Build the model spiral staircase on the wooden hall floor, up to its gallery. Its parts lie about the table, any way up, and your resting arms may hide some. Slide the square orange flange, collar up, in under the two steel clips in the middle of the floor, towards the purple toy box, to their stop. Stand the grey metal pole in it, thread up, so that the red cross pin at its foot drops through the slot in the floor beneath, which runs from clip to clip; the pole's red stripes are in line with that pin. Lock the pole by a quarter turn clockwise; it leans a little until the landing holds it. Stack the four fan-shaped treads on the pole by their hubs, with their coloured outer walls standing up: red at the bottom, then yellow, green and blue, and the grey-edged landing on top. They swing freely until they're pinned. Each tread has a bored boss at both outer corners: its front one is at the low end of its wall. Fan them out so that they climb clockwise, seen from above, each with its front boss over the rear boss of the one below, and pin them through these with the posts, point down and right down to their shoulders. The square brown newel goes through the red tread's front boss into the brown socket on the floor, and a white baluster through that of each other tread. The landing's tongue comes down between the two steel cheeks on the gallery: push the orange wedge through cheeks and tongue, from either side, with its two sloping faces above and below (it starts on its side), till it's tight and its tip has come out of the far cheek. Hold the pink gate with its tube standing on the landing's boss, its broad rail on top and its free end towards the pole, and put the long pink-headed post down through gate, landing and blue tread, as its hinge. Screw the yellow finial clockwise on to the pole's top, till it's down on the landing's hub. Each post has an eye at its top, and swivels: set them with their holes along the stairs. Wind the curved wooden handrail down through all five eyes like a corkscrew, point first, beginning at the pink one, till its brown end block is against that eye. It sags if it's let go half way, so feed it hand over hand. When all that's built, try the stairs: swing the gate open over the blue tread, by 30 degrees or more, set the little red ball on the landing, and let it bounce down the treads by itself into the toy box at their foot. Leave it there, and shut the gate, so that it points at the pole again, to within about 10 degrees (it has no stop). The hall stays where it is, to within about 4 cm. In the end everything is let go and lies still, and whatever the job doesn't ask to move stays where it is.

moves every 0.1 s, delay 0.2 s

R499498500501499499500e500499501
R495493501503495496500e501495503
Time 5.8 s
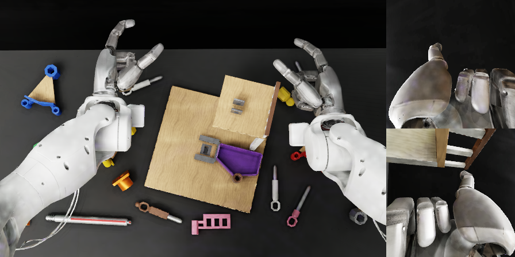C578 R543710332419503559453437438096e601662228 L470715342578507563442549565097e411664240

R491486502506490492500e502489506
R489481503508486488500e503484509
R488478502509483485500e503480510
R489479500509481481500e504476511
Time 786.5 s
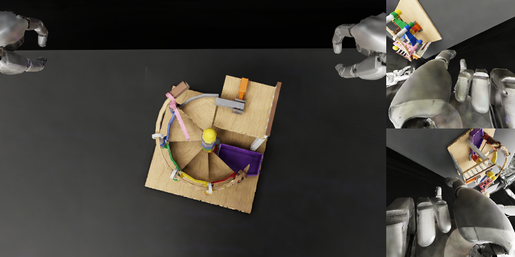C578 R568694329474597502494500400023e610628231 L421695330528596504490499600023e391622231

hold
hold
hold
hold
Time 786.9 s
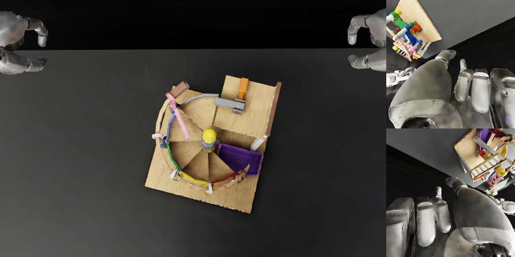C578 R571694331474596502491500400023e610629232 L421695330528596504490499600023e391622231

L500500500500500500476
L500500500500500500476
hold
hold
hold
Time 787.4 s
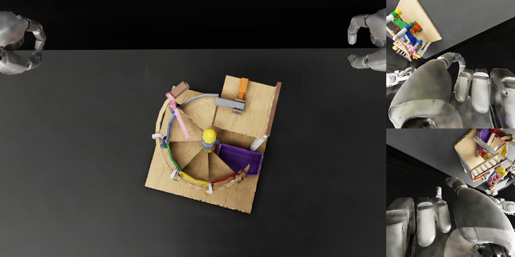C578 R571694331474596503491500400023e610629232 L421695330528596504490499600000e391622232

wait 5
L506500503501501501500e503500503
L524500510501503502500e510500513
L549502517501506503500e522501525
L572505520501508504500e533503534
L593508518501510503500e542507538
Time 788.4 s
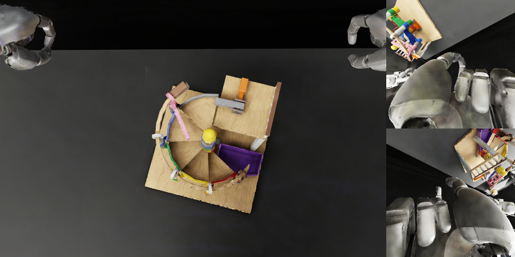C578 R571694331474596503491500400023e610629232 L431695334526597504495497600000e397623238

L610512509500511502500e550512538
L620516497499512500500e556515534
L622516485499512498500e558518528
L615514476498510497500e555519520
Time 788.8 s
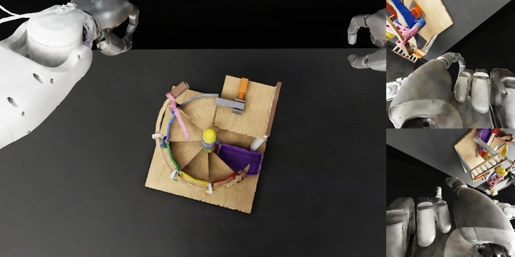C578 R571694331474596503491500400023e610629232 L477699339523597501510496599000e416627251

L599512471498508497500e548518513
L575508472498506497500e537514507
L544504481498504498500e522508503
L516502493e508503501
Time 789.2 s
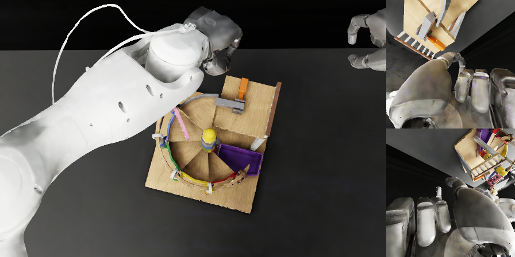C578 R571694331474596503491500400023e610629232 L521704327528596495523498597000e435634259

L502501499
hold
hold
hold
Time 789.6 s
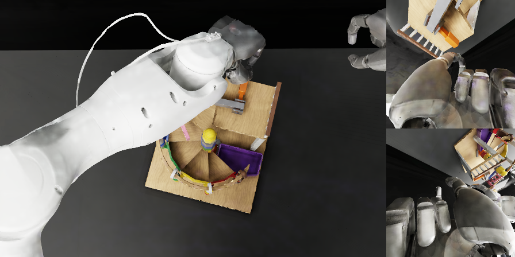C578 R571694331474596503491500400023e610629232 L523704326528596494524499597000e439635259

L500502499
L500503499
L500503499
L500504499
L500504499
L500503499
L500503499
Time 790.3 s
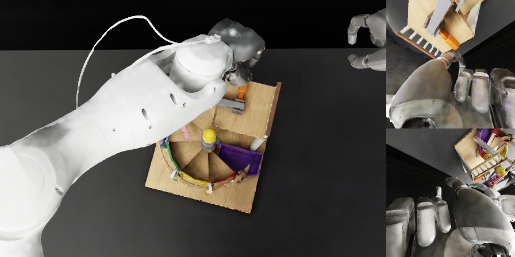C578 R571694331474596503491500400023e610629232 L523706325528596494524499597000e439636259

L500504499
L500504499
L500504499
L500502500
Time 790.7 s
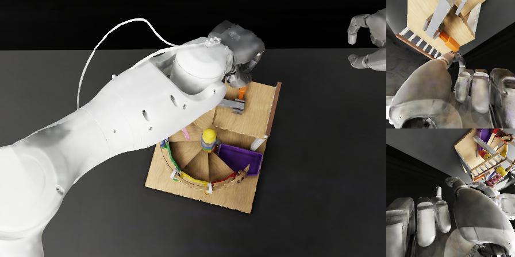C578 R571694331474596503491500400023e610629232 L523707325528596494524499597000e439636259

L499501499
L499501497
L499501497
L499502497
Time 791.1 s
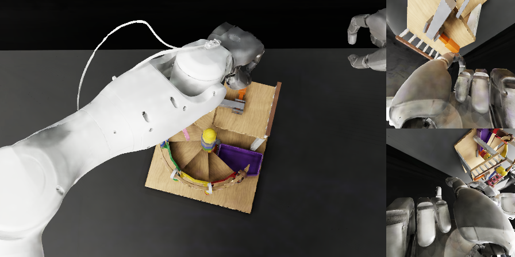C578 R571694331474596503491500400023e610629232 L523708324528596494524499597000e438637259

L499502497
L499501496
L498501496
L499501497
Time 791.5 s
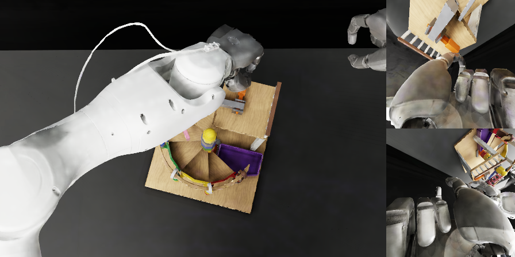C578 R571694331474596503491500400023e610629232 L523708323528596495523498597000e437636259

L499502497
L499502496
L499501495
L499501496
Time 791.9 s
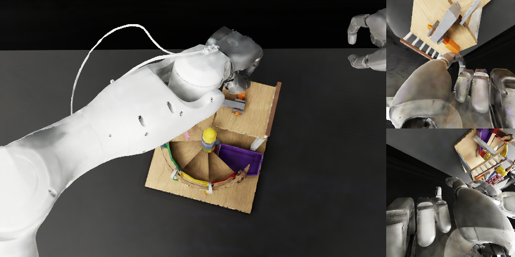C578 R571694331474596503491500400023e610629232 L522708322528596495523498597000e436636259

L499502496
L499502495
L499502495
L500500500
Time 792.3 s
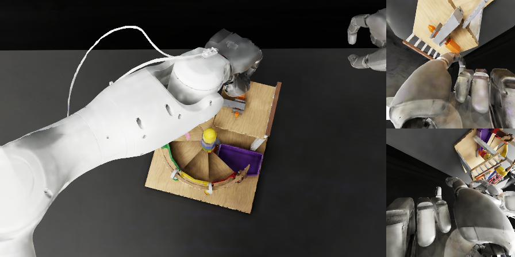C578 R571694331474596503491500400023e610629232 L522707321529596495523498597000e435636259

L500500500500500500500
hold
hold
hold
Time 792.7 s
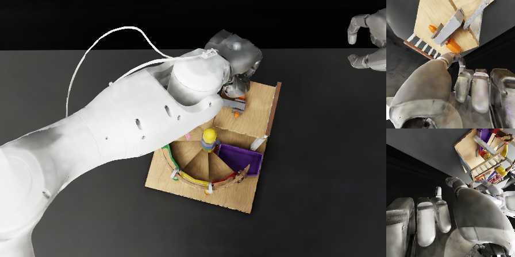C578 R571694331474596503491500400023e610629232 L522707321529596496523498597000e435636259

hold
L501499501
L501497504
L501489505
L501482504
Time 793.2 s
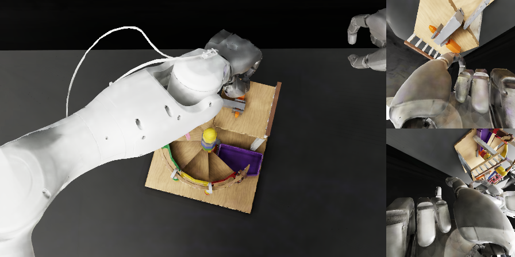C578 R571694331474596503491500400023e610629232 L522706321528596495523498597000e435635259

L501483503
L500487502
L500493501
L500497502
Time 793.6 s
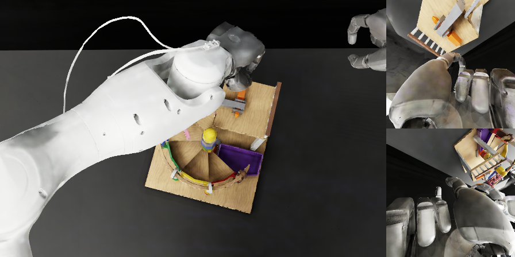C578 R571694331474596503491500400023e610629232 L522701322528596495524498597000e435633259

hold
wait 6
L500504499e498507499
L499512497499501500500e495521498
L496516497e495523497
